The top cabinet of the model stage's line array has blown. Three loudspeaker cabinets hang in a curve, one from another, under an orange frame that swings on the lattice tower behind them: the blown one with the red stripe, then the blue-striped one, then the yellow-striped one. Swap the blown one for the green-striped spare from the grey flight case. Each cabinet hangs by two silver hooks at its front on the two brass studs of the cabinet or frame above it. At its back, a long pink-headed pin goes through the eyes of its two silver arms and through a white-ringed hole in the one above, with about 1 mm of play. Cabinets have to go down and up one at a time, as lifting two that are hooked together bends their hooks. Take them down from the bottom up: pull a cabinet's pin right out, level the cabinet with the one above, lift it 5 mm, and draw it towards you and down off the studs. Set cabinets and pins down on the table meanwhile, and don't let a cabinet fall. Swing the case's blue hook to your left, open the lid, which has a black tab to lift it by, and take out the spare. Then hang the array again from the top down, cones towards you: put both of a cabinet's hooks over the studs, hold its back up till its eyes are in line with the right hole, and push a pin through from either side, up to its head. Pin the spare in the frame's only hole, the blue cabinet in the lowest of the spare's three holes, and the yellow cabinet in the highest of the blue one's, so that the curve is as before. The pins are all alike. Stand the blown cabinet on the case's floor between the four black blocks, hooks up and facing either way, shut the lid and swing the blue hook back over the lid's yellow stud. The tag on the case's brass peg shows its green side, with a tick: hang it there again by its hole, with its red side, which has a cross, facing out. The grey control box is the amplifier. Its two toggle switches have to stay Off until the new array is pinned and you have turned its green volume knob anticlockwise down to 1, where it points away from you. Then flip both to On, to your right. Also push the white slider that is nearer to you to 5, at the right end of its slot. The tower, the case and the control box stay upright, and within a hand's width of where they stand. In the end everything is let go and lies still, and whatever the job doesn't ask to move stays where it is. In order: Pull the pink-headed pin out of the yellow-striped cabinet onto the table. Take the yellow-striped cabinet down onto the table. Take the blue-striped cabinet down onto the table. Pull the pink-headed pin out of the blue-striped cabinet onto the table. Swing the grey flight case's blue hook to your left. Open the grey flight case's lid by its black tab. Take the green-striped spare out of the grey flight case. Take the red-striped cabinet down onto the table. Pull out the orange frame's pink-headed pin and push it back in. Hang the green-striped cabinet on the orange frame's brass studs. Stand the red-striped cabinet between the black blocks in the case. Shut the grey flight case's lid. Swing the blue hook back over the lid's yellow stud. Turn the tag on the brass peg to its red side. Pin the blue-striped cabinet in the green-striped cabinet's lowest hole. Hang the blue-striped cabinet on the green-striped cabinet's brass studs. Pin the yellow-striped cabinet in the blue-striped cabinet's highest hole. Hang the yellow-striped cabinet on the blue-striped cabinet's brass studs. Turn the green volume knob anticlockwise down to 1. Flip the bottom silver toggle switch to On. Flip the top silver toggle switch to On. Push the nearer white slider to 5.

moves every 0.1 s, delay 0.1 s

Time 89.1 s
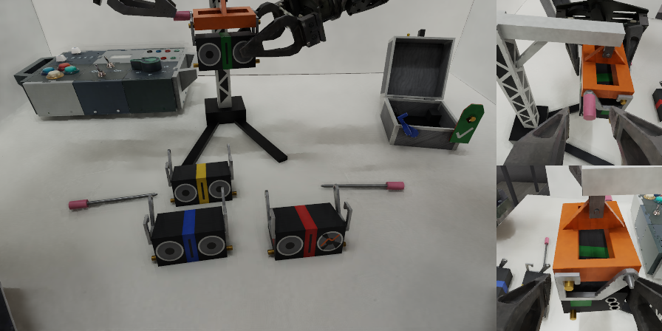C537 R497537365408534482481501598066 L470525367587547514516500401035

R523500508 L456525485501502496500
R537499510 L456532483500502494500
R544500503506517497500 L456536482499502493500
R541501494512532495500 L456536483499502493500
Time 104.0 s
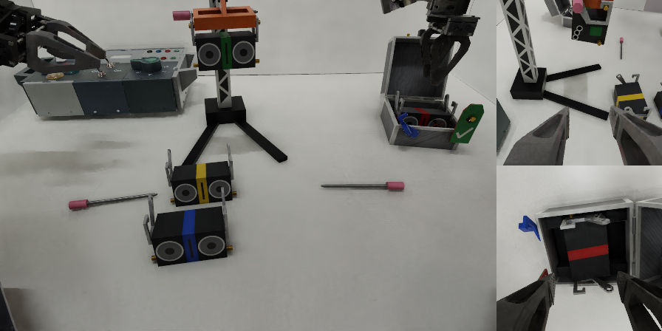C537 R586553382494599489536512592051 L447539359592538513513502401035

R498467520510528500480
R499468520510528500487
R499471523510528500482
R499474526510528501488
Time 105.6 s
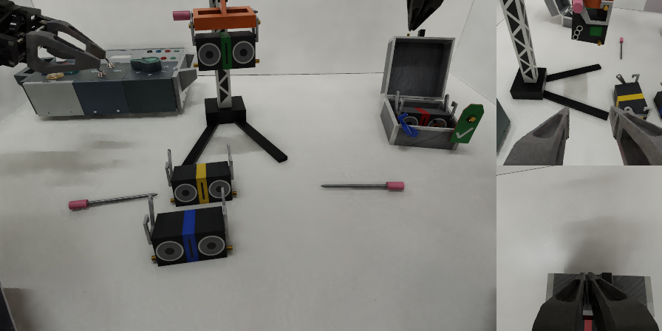C537 R587544419505596527599499484000 L447539359592538513513502401035

R496493508503501499500
R496493506
R495494505
R495494505
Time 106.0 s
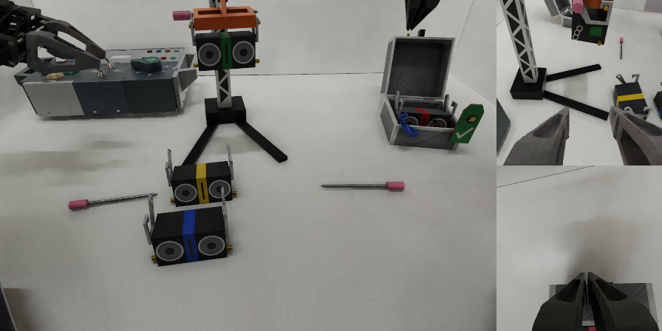C537 R587544420506596528599499483000 L447539359592537513513502401035

R495494504
R497497503
R499498501
R501498501
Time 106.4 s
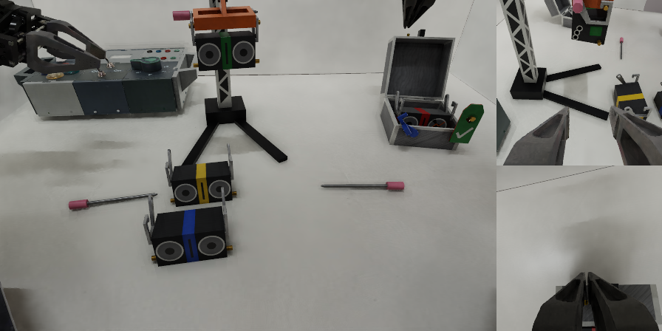C537 R586543421506595529599499484000 L447539359592537513513502401035

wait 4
R500511504
R500522507
R499523502
R498517495
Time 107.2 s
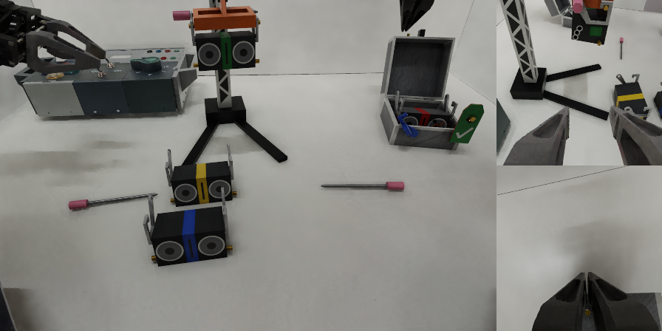C537 R586547423506595531599499483000 L447539359592537513513502401035

R496507484
R494498475
R493485466
R491479461
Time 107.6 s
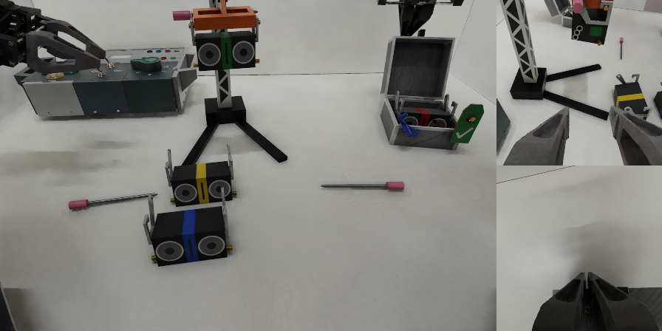C537 R585547417506595530599499483000 L447539359592537513513502401035

R491483455
R490489452
R489497450
R490503448
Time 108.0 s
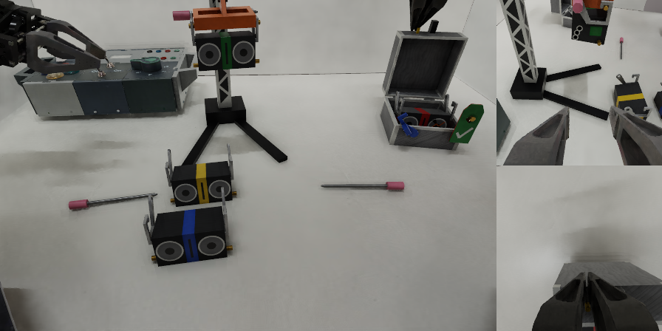C537 R582541403506595532599499483000 L447539359592537513513502401035

R491510448
R491514450
R492521451
R492525453
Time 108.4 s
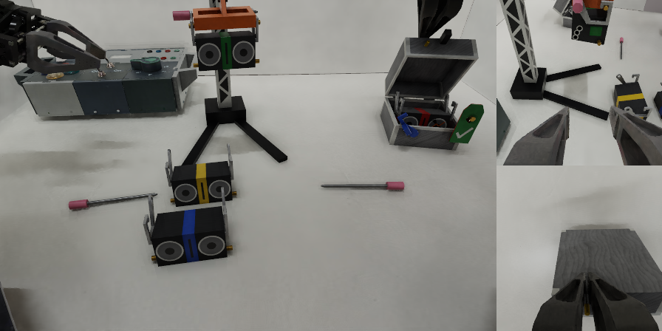C537 R580543388506595532599499483000 L447539359592537513513502401035

R493531456498499501500
R493535459
R495535466
R495534471
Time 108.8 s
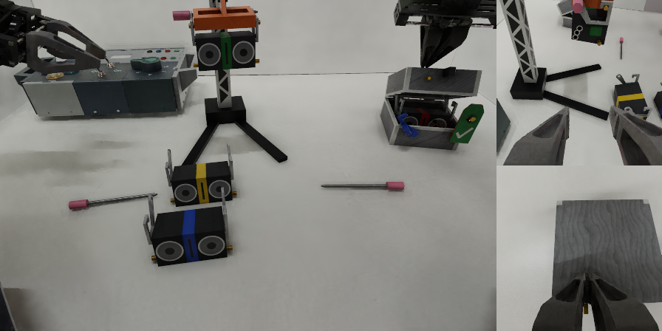C537 R578552376505595532599500483000 L447539359592537513513502401035

R496526479
R498521483
R498520485497499500500
R499520486497499500500
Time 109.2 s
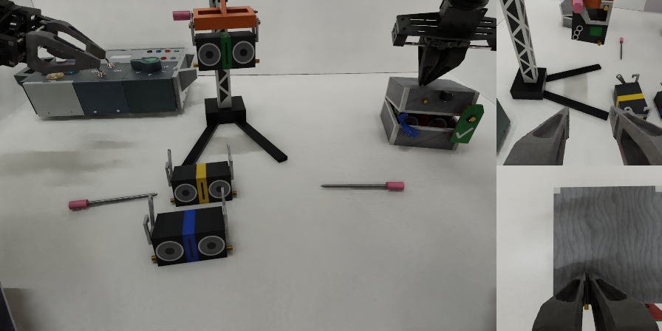C537 R577556373505594534599501484000 L447539359592537513513502401035

R499518487496499500500
R499515488496499500500
R499513488496500500500
R500513488495500500500
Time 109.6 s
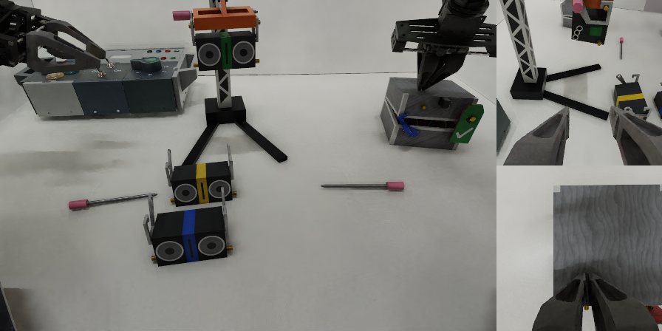C537 R577557373505594534599501484000 L447539359592537513513502401035

R500512488495500500500
R500512489496500500500
R500509491497499500500
R500506494
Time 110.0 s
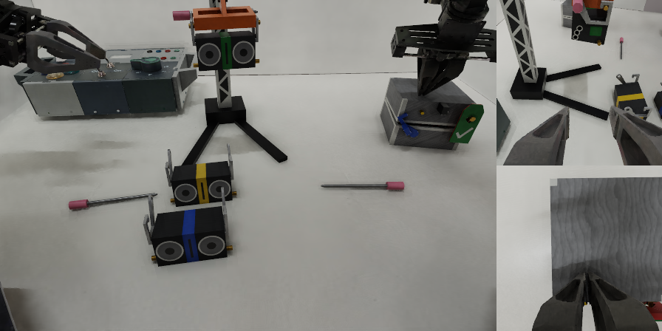C537 R577560371505595532599500484000 L447539359592537513513502401035

R500503497
hold
hold
hold
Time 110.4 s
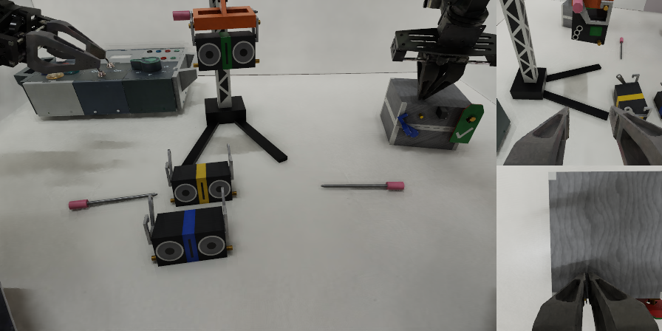C537 R577560370505595531599500484000 L447539359592537513513502401035

R499488496
R498475492
R493476490498500495500
R488484491497500491500
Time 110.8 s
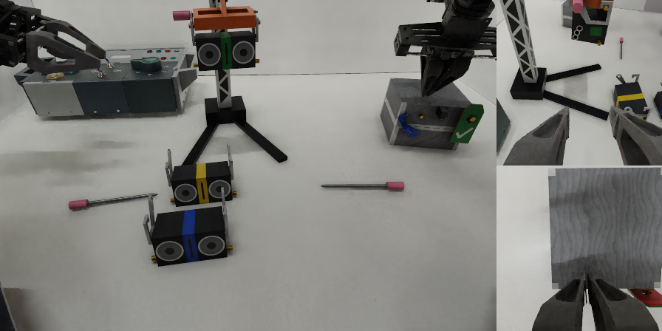C537 R577556367506595529599499483000 L447539359592537513513502401035

R482495491496500488500
R482498493496499487500
R482500494495499486500
R483501495495499486500
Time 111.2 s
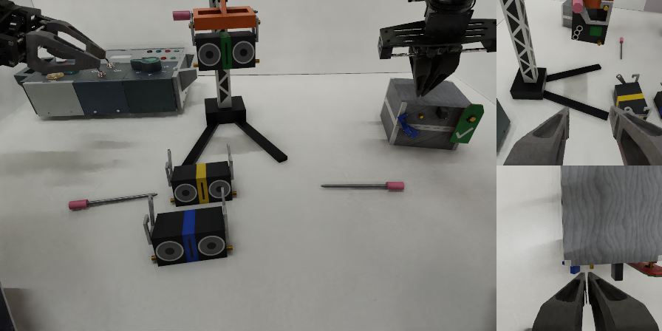C537 R571556362520595522597483483000 L447539359592537513513502401035

R482500496495500486500
R482500496495500487500
R481500497495500487500
R482500496496501486500
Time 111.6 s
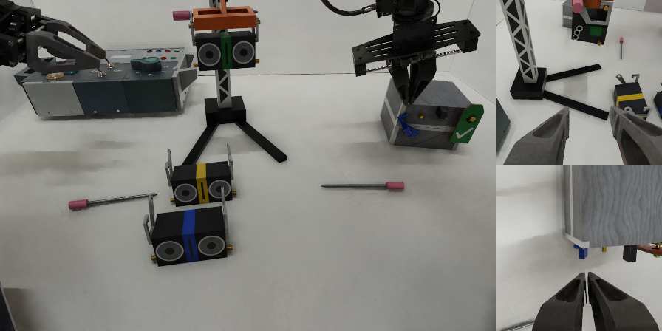C537 R565558359535592514593467486000 L447539359592537513513502401035

R483501498496501487500
R484502498496501488500
R493507503498500492500
R501510508500500495500
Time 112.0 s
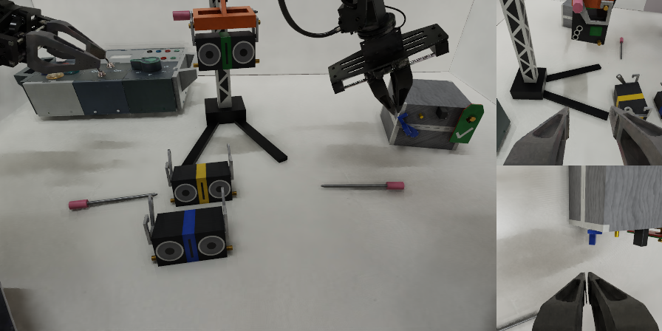C537 R560560356548587508587453488000 L447539359592537513513502401035

R507513512
R510514514503502499500
R512515515503502500500
R512515516503502500500
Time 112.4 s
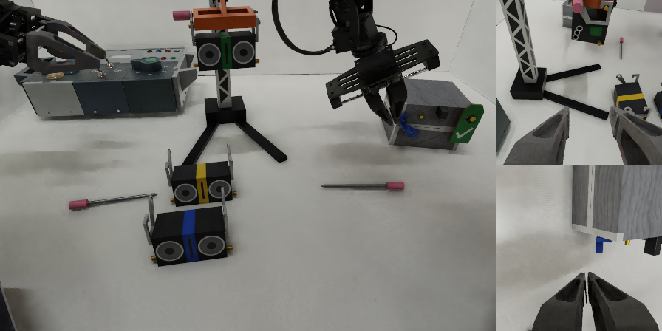C537 R563567358550586508587451489000 L447539359592537513513502401035

R508509512
R504502509
R501497508
R500496507
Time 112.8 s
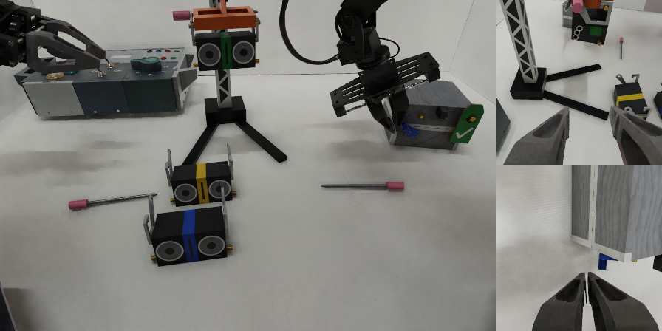C537 R565570359550586508587451489000 L447539359592537513513502401035

R500496507
R500496507
R500497505
R501498503
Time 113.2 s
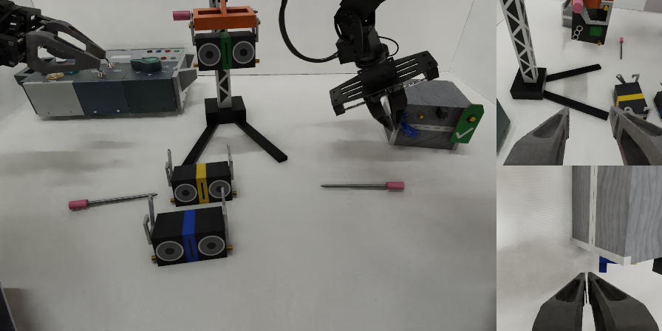C537 R565569361549586509587452487000 L447539359592537513513502401035

R500498502
hold
hold
hold
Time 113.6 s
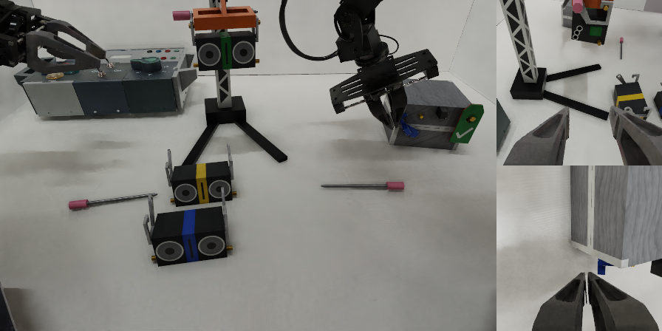C537 R565569361550586509586452487000 L447539359592537513513502401035

hold
R504506500
R508513501500501500500
R511509500
R512501498
R512496495
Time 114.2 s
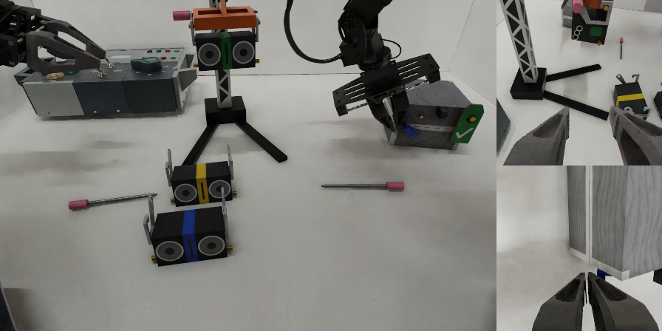C537 R567571362550586509586452485000 L447539359592537513513502401035

R512492494
R511492494
R512494494
R511496494
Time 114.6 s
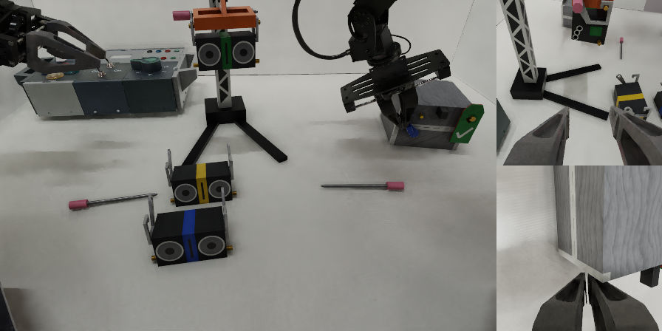C537 R570569362549586510586452485000 L447539359592537513513502401035

R510496494
R507497495
R505498495
R504499495
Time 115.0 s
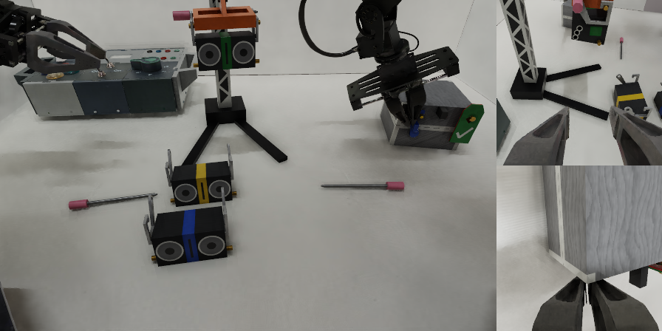C537 R572568362550586509586452484000 L447539359592537513513502401035

R503499496
R498498493499499502500
R493497492499500505500
R495490491500500513500
R499484490500500519500
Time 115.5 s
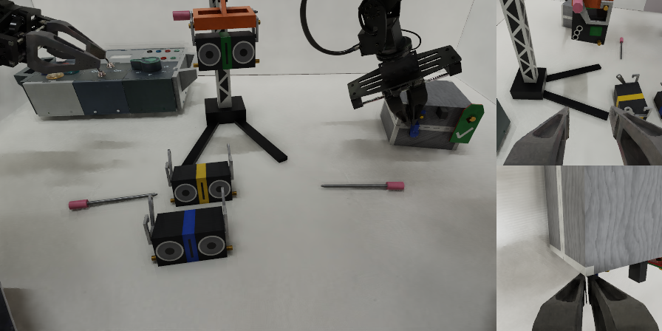C537 R570567360544589509589457486000 L447539359592537513513502401035

R504480490500501523500
R505480490500502523500
R506482491500503523500
R507483492500502522500
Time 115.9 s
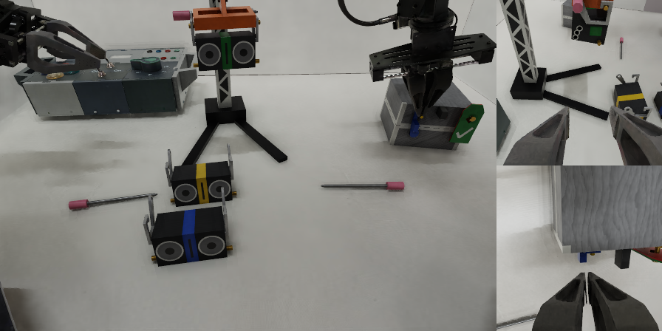C537 R573560357519598508597482486000 L447539359592537513513502401035

R513486493499503518514
R518489494498503514511
R527493497497502509525
R534495501496501505517
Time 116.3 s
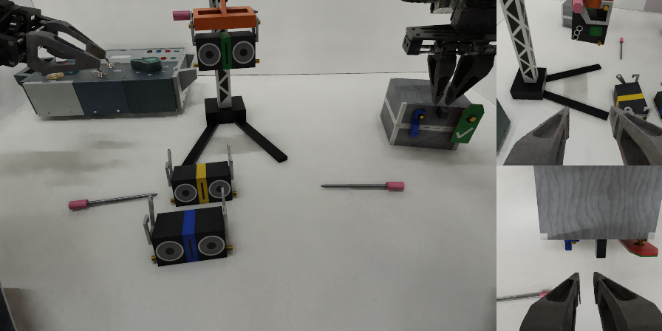C537 R580556355502600504599499485017 L447539359592537513513502401035

R538495505497501503527
R540497507497500502518
R525500505498500501510
R511501504
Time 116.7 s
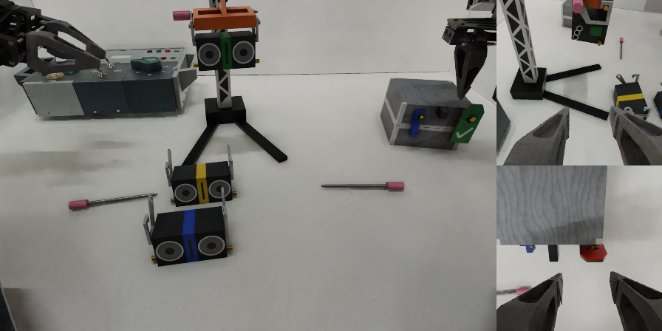C537 R593554356500600501599500483043 L447539359592537513513502401035

R500501504
R498501504
R498501505
R498501503
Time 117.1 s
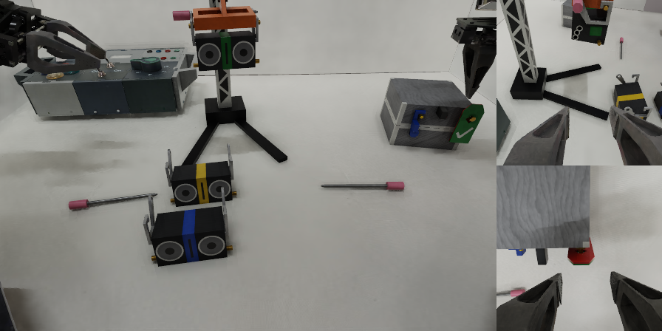C537 R594554356500600501599500483043 L447539359592537513513502401035

R498501502
R498501501
hold
hold
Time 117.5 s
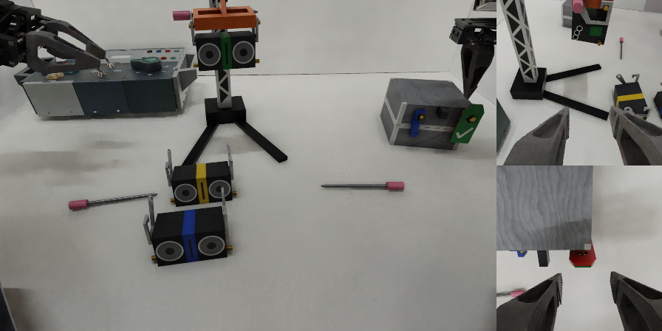C537 R593554357500600501599500484043 L447539359592537513513502401035

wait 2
R499510502
R499520504499500500500
R499520503
R499515501
R500510501
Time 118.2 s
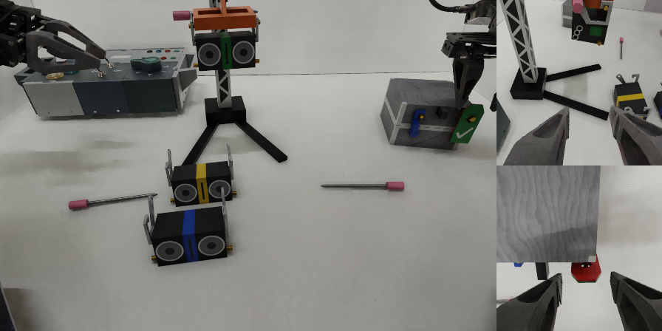C537 R593560358499600500599501485043 L447539359592537513513502401035

R500510500
R500507499
R500503498
R500501497
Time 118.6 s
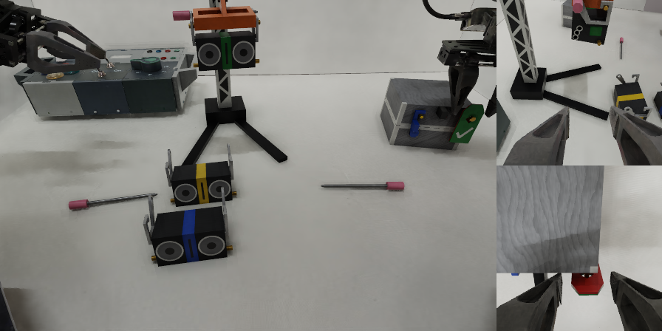C537 R593562359499600500599501485043 L447539359592537513513502401035

R500501497
R500501497499501500483
R500500497500501500483
R500501497499501500489
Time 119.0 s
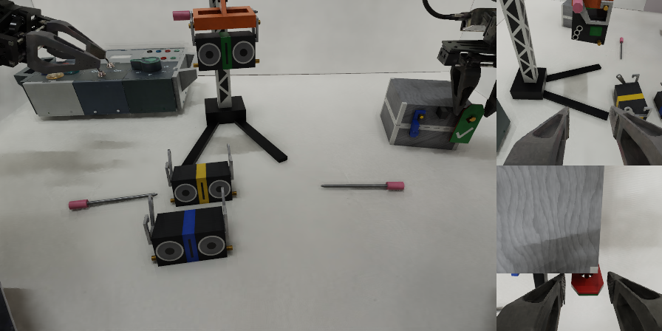C537 R593562359500600500599500485030 L447539359592537513513502401035

R500501497
R500501497
R500500497
R500498498500500500507
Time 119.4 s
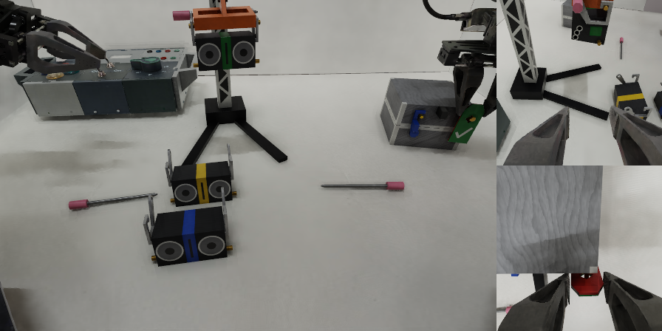C537 R593562358500600500599500484030 L447539359592537513513502401035

R500496499
R500496499
R500496500
R500496501
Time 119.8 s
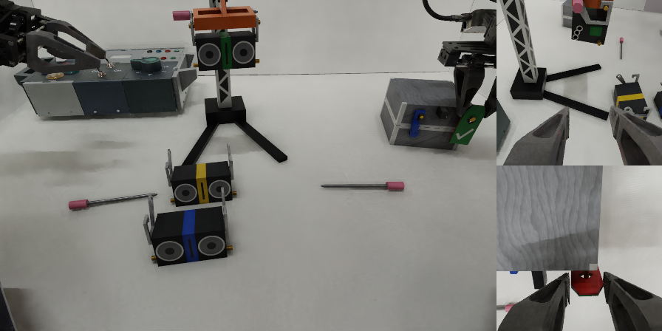C537 R593562358500600499599500484030 L447539359592537513513502401035

R500496501
R500496501
R500497501
R500497501
hold
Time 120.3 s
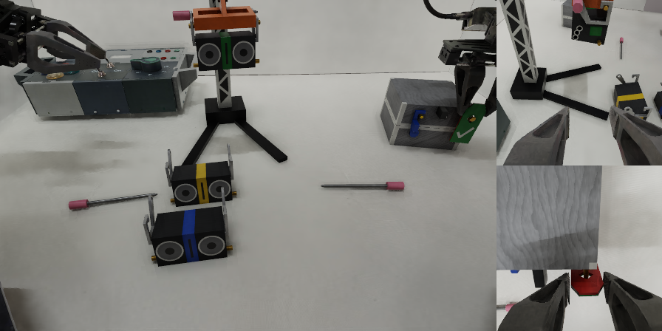C537 R593561358500600500599500484030 L447539359592537513513502401035

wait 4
R500500500
R500501500
R500501499
R500501497
R499501495
R500500495
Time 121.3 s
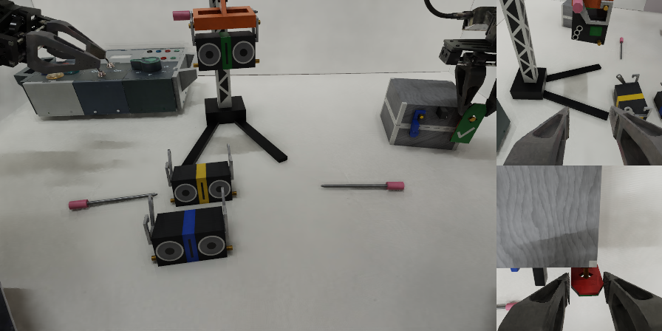C537 R593561357500600500599500484030 L447539359592537513513502401035

R499501495
R500501495
R500500495
R500500495
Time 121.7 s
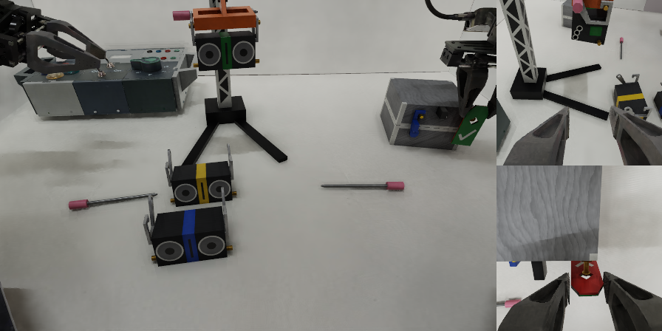C537 R592561355500600500599500484030 L447539359592537513513502401035

R500501496
R500501497
hold
hold
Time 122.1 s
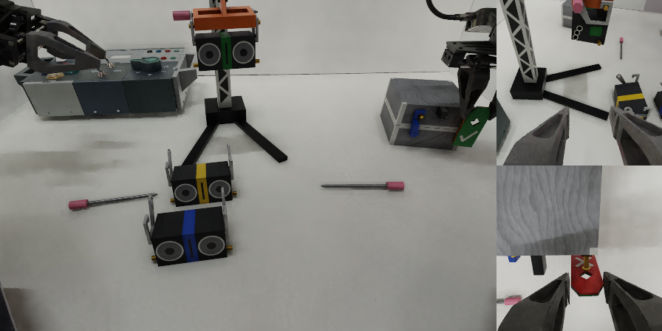C537 R592561354500600500599500484030 L447539359592537513513502401035

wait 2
R500499496500479500500
R499497493500459500500
R499496491500447500500
R499496492500445500500
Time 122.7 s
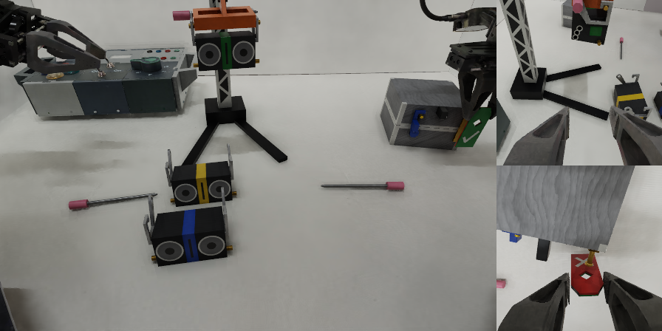C537 R593560353499600501597500525030 L447539359592537513513502401035

R498497494500445500500
R499498495500444500500
R499500496500444500500
R499500496500444500500
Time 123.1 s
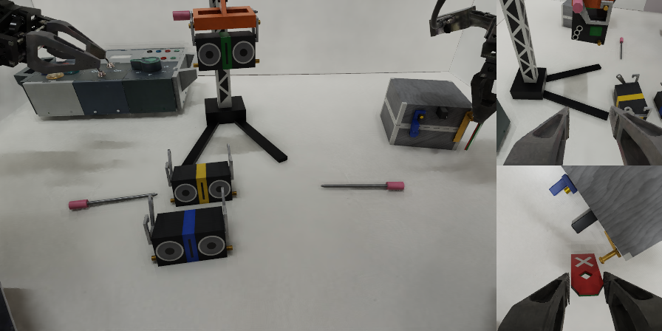C537 R594560353499600501556500583030 L447539359592537513513502401035

R499501497499444500500
R499501498499444500500
R499502498499444500500
R499503498499444500500
